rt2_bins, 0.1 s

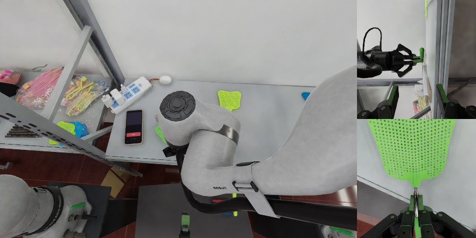R 222 83 50, 1 -1 -100, 55 -84 1, 9. L 10 56 57, 100 1 3, 3 0 -100, 64. Camera 62 65 659, 43 6 -90, 8 -100 -3

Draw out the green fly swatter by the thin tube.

0 125 128 128 129 128 118 254 135 129 128 129 128 128 76
